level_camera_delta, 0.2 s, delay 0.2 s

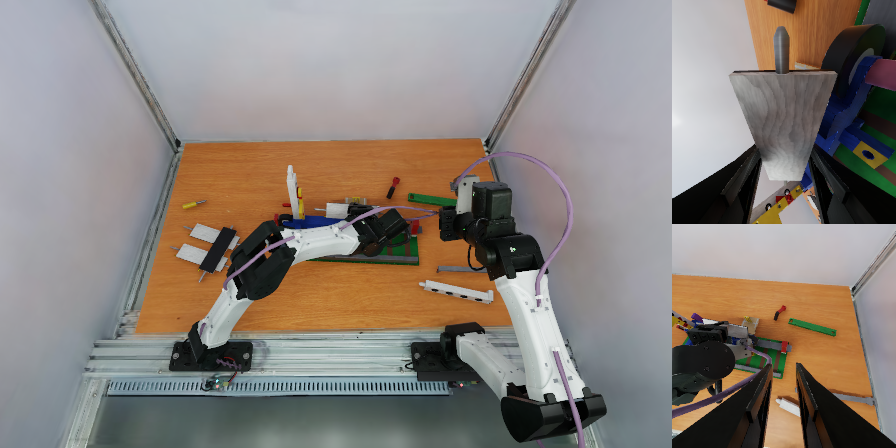R 258 667 437, -11 65 75, 99 1 14, 23. L 51 835 546, -19 51 84, -7 85 -53, 46. Camera 944, 0 85 52, 100 0 0

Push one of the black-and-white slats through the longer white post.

R500500500500500500501 L502499504503499498489
